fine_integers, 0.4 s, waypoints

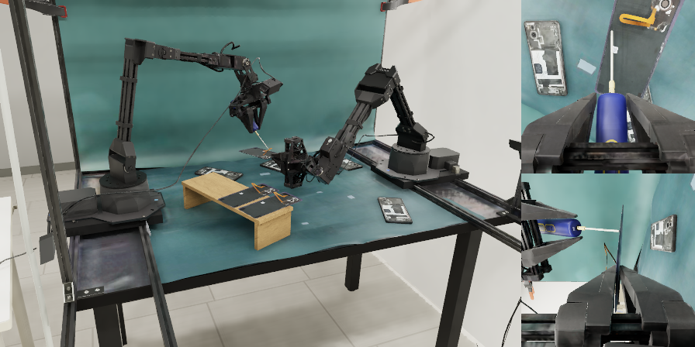R 45 2 122, 97 25 -1, 0 -2 -100, 2. L 150 41 188, -7 -19 -98, -49 86 -13, 27. Camera -1128 477 553, 88 -31 -36, -33 -94 1
4528,152,12187,-13340,10183,-10302,180,14993,4114,18849,7639,-29166,2539,2682

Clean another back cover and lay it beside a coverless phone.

4493,88,12272,-13354,10183,-10324,0,12091,3028,19007,6847,-29054,2525,0
